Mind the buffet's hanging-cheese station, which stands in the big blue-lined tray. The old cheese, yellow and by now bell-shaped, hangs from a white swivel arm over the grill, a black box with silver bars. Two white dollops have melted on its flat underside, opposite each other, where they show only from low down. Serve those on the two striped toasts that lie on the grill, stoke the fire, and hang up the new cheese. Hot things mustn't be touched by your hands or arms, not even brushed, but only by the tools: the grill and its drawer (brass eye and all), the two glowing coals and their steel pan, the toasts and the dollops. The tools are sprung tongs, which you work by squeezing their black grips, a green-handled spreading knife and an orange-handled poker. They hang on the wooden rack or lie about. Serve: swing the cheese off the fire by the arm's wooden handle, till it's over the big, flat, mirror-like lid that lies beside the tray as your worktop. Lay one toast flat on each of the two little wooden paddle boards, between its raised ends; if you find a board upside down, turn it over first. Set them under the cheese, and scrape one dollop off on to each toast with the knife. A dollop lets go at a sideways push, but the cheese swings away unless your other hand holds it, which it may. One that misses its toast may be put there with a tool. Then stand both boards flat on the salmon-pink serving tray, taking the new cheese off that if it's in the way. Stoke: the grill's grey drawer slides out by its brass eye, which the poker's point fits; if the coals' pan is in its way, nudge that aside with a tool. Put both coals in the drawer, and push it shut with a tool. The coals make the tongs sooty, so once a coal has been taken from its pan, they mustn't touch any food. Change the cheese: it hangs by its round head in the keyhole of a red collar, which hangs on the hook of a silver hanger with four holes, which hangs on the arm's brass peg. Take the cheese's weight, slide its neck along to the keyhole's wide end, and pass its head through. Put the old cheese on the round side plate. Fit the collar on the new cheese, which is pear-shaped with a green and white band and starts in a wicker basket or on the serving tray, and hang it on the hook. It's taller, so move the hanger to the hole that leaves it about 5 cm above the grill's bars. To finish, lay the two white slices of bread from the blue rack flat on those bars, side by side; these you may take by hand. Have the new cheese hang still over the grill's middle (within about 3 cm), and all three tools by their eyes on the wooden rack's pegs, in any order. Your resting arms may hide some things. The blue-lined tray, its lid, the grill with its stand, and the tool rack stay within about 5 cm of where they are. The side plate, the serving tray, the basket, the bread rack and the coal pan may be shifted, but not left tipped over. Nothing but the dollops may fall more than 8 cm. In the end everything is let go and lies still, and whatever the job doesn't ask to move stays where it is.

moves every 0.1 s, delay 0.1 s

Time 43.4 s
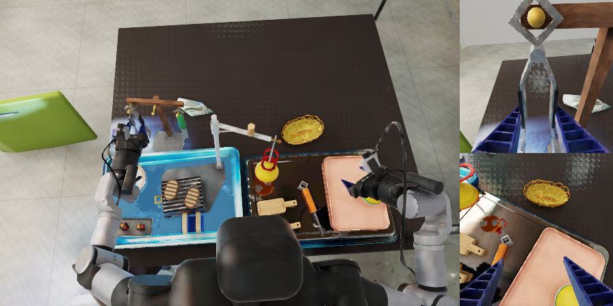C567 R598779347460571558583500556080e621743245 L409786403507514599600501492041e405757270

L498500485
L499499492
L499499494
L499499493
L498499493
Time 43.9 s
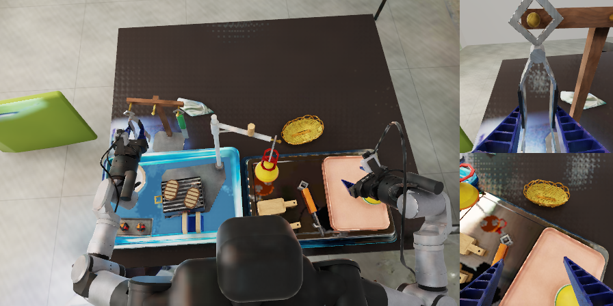C567 R598779347460571558583500556080e621743245 L409786398507515599600500492041e403758264

L498499494
L498499494
L498500493
L499499494
L499499497
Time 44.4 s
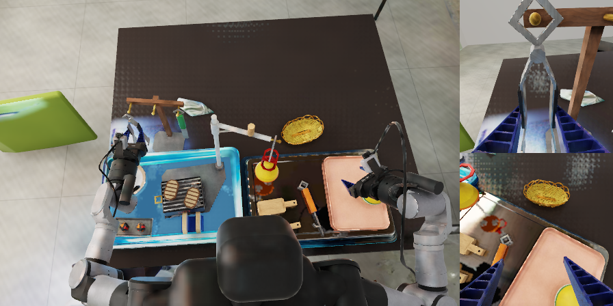C567 R598779347460571558583500556080e621743245 L409786395507515599600500492041e402758261

hold
hold
hold
L503496489500501500500
L507493478501502499500
L510491471501503499500
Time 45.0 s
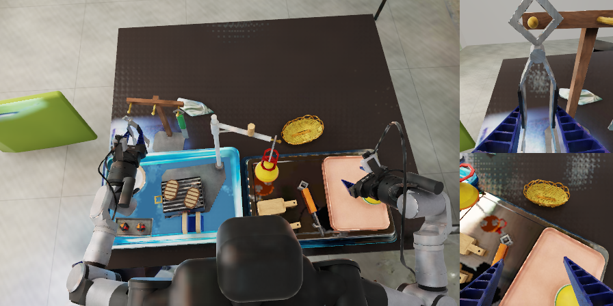C567 R598779347460571558583500556080e621743245 L410785391509514599600500491041e400757256

L511490468
L513491468500502500500
L516492468500502499500
L516494469
L518495469501501500500
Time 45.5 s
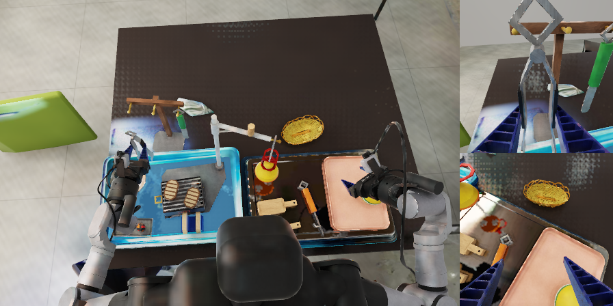C567 R598779347460571558583500556080e621743245 L417781374512514598599499488041e399757240

L520497469
L520498470
L520498470500501499500
L519498470
L519499470
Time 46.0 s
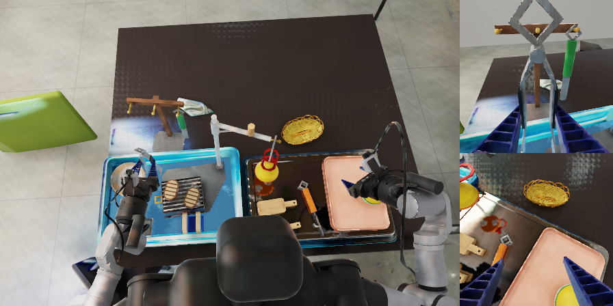C567 R598779347460571558583500556080e621743245 L427779359513513598599499487041e403759226

L520499471
L512499483
L510499485
L511499483
L512500483
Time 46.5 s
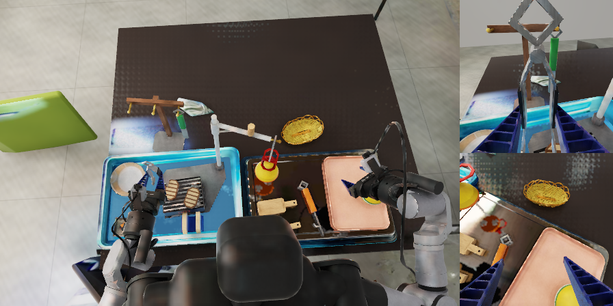C567 R598779347460571558583500556080e621743245 L434779348513513598599499487041e409759215

L508500488
L507500490
L507499491
L507499492
L505500494
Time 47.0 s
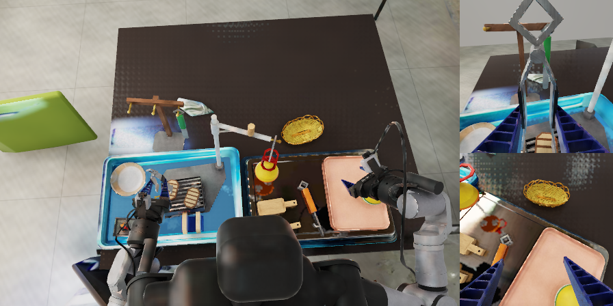C567 R598779347460571558583500556080e621743245 L437779343513513598599499487041e413758210

L505500495
L504500495
L504500494
L505500494500501500500
L504499497
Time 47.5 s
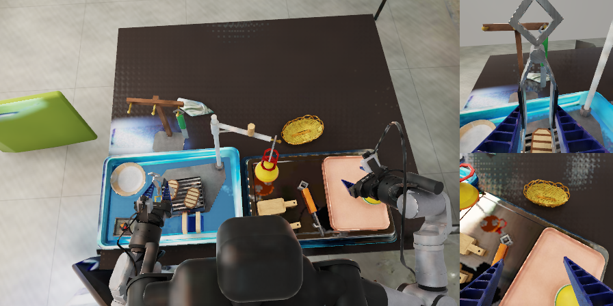C567 R598779347460571558583500556080e621743245 L438779340513513598599499487041e414758207

L502499499
hold
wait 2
L503507508500503499505
L506514516500506499505
L504517516500505500500
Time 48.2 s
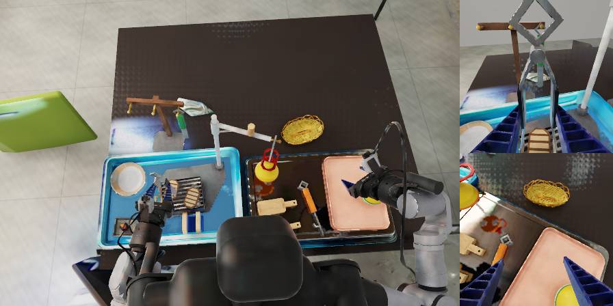C567 R598779347460571558583500556080e621743245 L440781343518513597598499482046e414758209

L503518512500503500500
L502517506
L501515503
L500508501500500500494
L500502501500500500494
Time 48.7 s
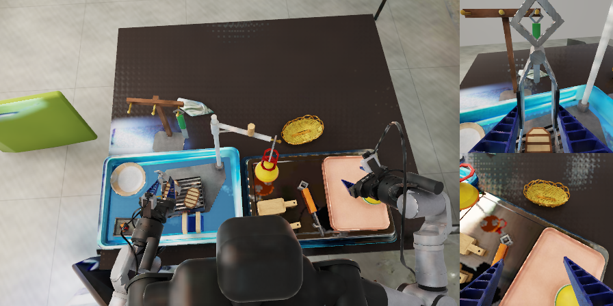C567 R598779347460571558583500556080e621743245 L441789346521513597598498479045e413761214

L501500501500500500494
hold
hold
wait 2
L500487500
L500475500
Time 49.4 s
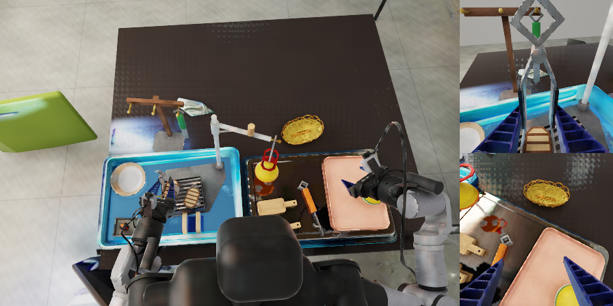C567 R598779347460571558583500556080e621743245 L441787346520514597598499480041e412760214

L501468500
L500469500
L500481500
L501493499
hold
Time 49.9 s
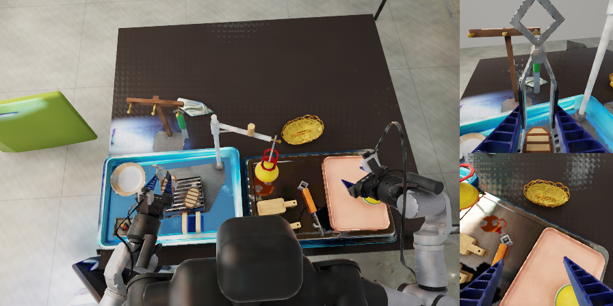C567 R598779347460571558583500556080e621743245 L441776346521513597598499479041e406756215

hold
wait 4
L512501498500503500500
L524501495500505500500
L533501493501507500500
L535501493501508500500
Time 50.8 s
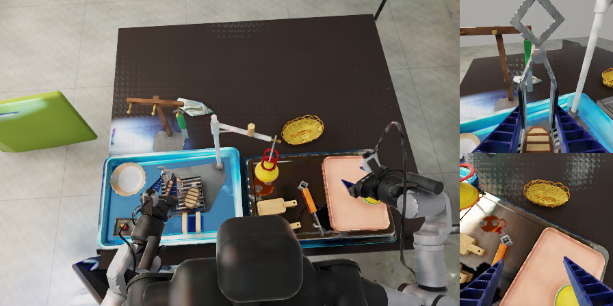C567 R598779347460571558583500556080e621743245 L449777344526514596596499474041e407757215

L536501493500508500500
L536500493500508500500
L535500492501508500500
L535501491501508500500
L536501490500509500500
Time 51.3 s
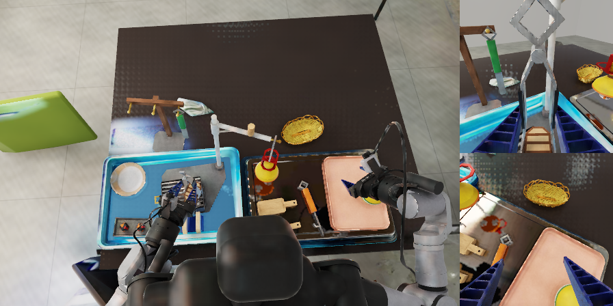C567 R598779347460571558583500556080e621743245 L467778339539514591592498461041e407758218

L536501490500509500500
L535502489501510500500
L534502488501511500500
L533503486500512501500
L533503485500512500500
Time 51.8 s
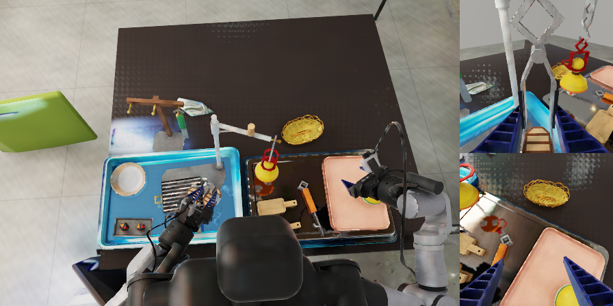C567 R598779347460571558583500556080e621743245 L484780333555514582583498444041e404759224

L533503485501512500500e494500516
L532504484501513500500
L532504483500514500500
L531505483500514501500
L532504483501514501500
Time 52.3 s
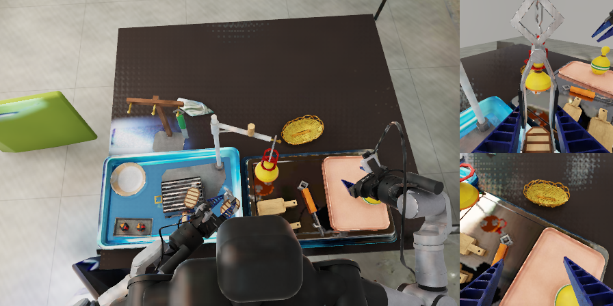C567 R598779347460571558583500556080e621743245 L501782324573513567568498426041e400758235

L532504482501514500500
L531504482500514500500
L531505483500514500500
L531504483501514500500
L530504483501513501500
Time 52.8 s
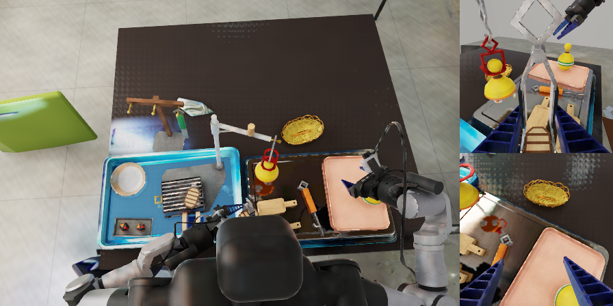C567 R598779347460571558583500556080e621743245 L517784315587513547547499412041e399757250

L518502489500508500500
L516502491500507500500
L518503490500508500500
L518501490501508500500
L512501494501506500500
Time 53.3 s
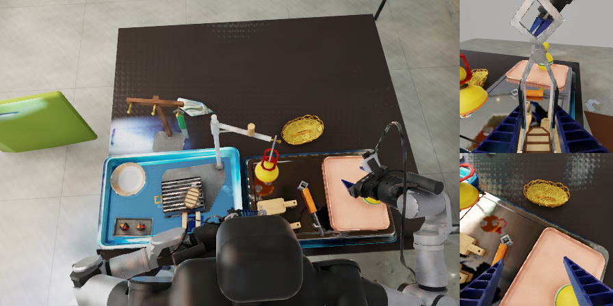C567 R598779347460571558583500556080e621743245 L527785309593513534534499406041e401757261

L510501495500505500500
L510501495500504500500
L509500495500504500500
L507500496500503500500
L506501497501502500500
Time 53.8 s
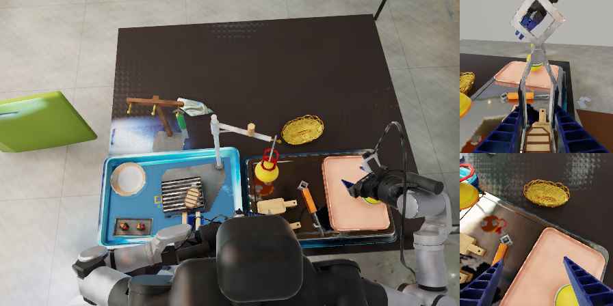C567 R598779347460571558583500556080e621743245 L531786307595514527528499404041e403756267

L506501497500503500500
L506500497500503500500
L506500497501503500500
L504500498
hold
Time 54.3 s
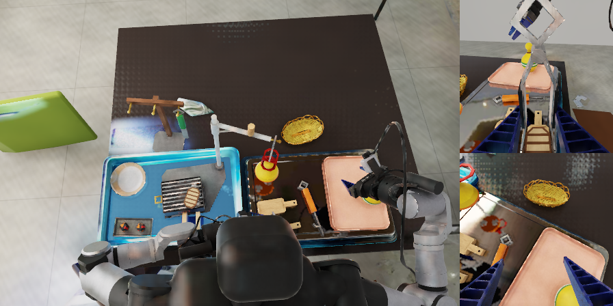C567 R598779347460571558583500556080e621743245 L533786306596514523524499403041e405757270

hold
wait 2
L507508501
L513517502
L511520502
L508521502500501500500
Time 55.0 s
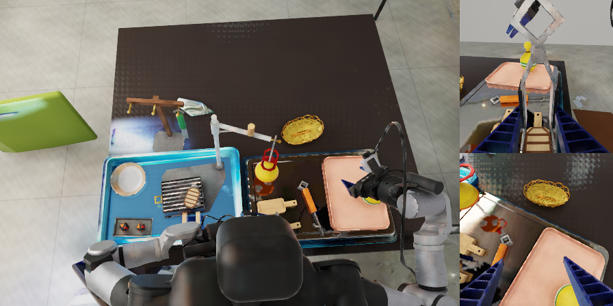C567 R598779347460571558583500556080e621743245 L537791306596513523523499403041e408760270

L504517501
L501514501
L500507500500500500504
L500502500
hold
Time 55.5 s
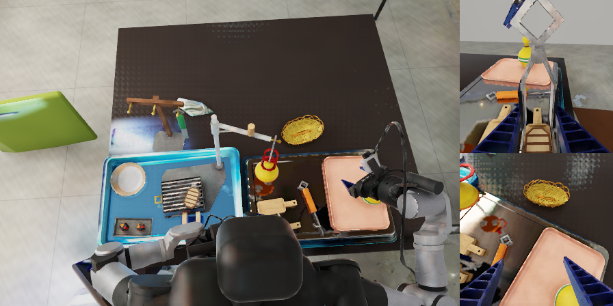C567 R598779347460571558583500556080e621743245 L538796307597513522522499402045e411762270

hold
hold
hold
L499494500
L499487500
L500480500
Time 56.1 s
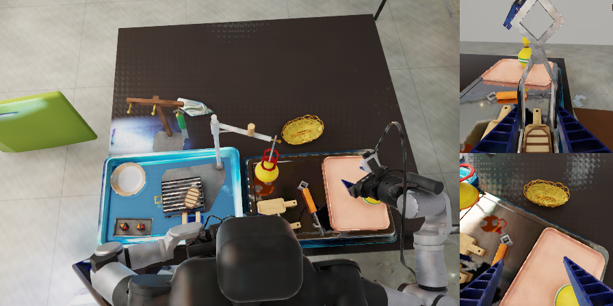C567 R598779347460571558583500556080e621743245 L538794306597513522522499403045e410761271

L500477500
L500477500500500500494
L500478500500500500494
L500486499
L500495499
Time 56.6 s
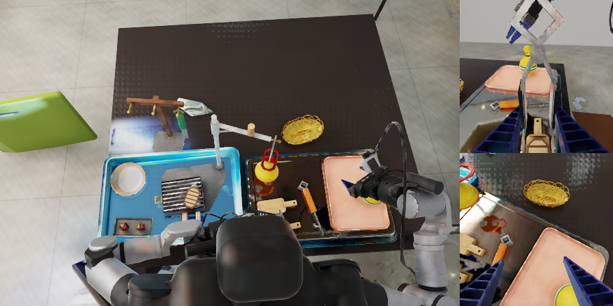C567 R598779347460571558583500556080e621743245 L538783306597512522522499403041e407757273

hold
hold
L488500502500497501500
L476500504500495501500
L469500505500494500500
L468498505500493499500
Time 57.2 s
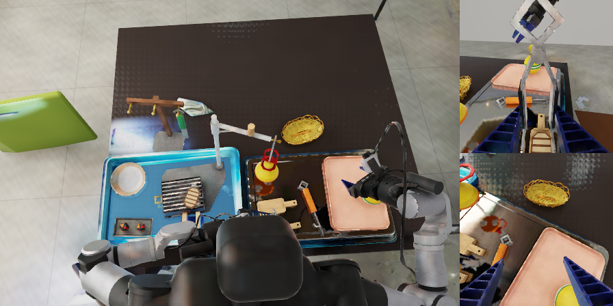C567 R598779347460571558583500556080e621743245 L530783308595513528528499404041e402755267

L466499505500493500500
L466499505500493500500
L466498506500492500500
L467498506500492500500
L467498507500491500500
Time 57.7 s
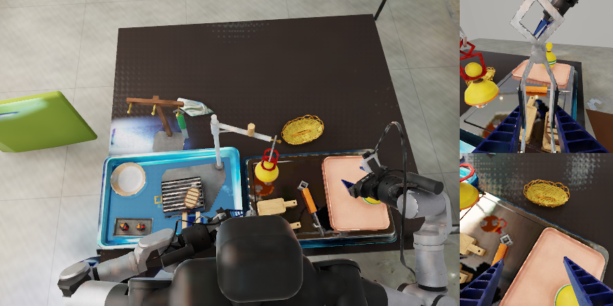C567 R598779347460571558583500556080e621743245 L513782311591513540541499409041e394751251

L467499508500490500500
L467499508500489500500
L467498510500488500500
L467498511499487500500
L468498512499487500500
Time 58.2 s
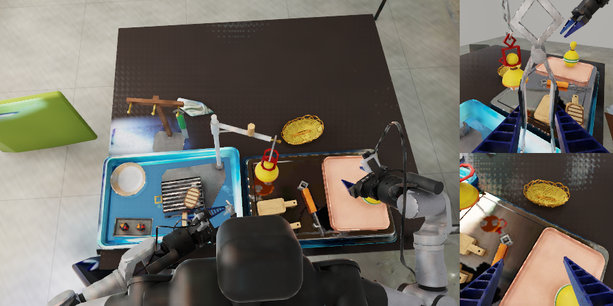C567 R598779347460571558583500556080e621743245 L496781316580513558559499419041e393748233

L468498512500486500500
L468497513500485500500
L467498514500484500500
L468498514500484500500
L468498513499485500500
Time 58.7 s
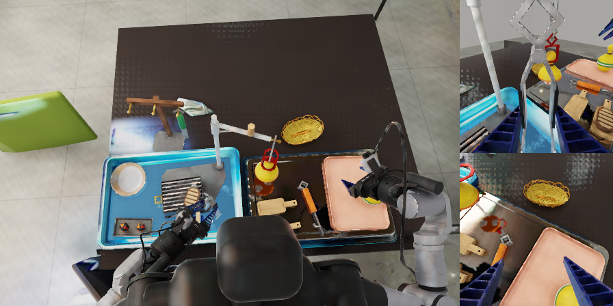C567 R598779347460571558583500556080e621743245 L479780323562513578578498438041e399749218

L469497513500486500500
L481498508500491500500
L484499506500492500500
L482498508500491500500
L481499508500491501500
